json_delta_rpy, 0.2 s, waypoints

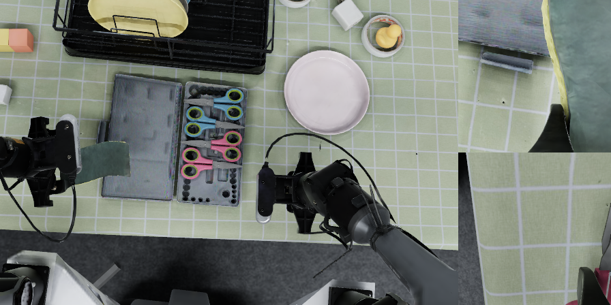R 207 -178 54, 0 -1 -100, 100 3 0, 26. L 217 237 97, 5 -34 -94, -98 -19 1, 53. Camera 144 17 864, 16 -7 -98, 8 -99 9

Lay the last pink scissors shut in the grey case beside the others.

{"right": {"position": {"x": 0.4, "y": 59.6, "z": 26.9}, "rotation": {"roll": 0.3, "pitch": 0.5, "yaw": -0.8}, "grip": 0.00}, "left": {"position": {"x": 0.1, "y": 0.0, "z": 0.0}, "rotation": {"roll": 0.0, "pitch": 0.0, "yaw": -0.1}, "grip": 0.13}}
